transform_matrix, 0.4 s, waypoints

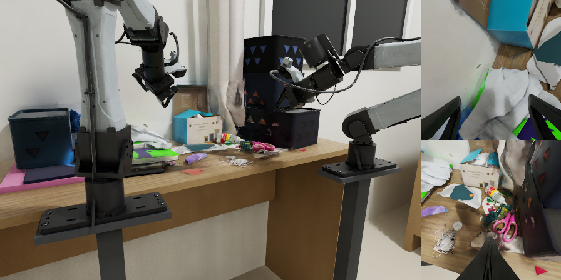R 206 -195 156, 79 31 -53, 37 -93 1, 0. L 387 129 186, 68 -18 -71, -69 -47 -55, 83. Camera -485 322 251, 89 -38 -23, -40 -92 0
right matrix: 0.491 0.374 0.786 0.206 0.204 -0.927 0.314 -0.195 0.847 0.006 -0.532 0.156; gripper: 0.000
left matrix: 0.235 -0.691 0.684 0.387 -0.864 -0.471 -0.179 0.129 0.445 -0.549 -0.707 0.186; gripper: 0.083

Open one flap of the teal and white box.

right matrix: 0.492 0.373 0.787 0.207 0.206 -0.928 0.311 -0.196 0.846 0.009 -0.534 0.156
left matrix: 0.011 -0.703 0.711 0.371 -0.934 -0.261 -0.244 0.071 0.357 -0.662 -0.659 0.157; gripper: 0.078
